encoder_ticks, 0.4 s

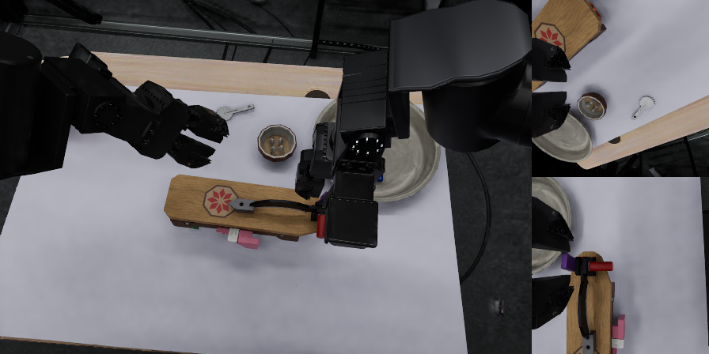R joints -118 -31 119 -106 -7 -18 67, 400 -57 167, 1 0 -100, 4 100 1, 30. L joints -145 37 -159 -117 -142 2 19, 466 128 176, 26 -41 -87, 73 -51 46, 12. Camera 155 21 759, 41 3 -91, 7 -100 0
703,1697,3399,848,1969,1838,2813,30,394,2466,234,717,435,2072,2269,12

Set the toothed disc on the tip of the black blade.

703,1697,3399,848,1969,1838,2813,30,430,2453,280,769,528,2023,2320,58
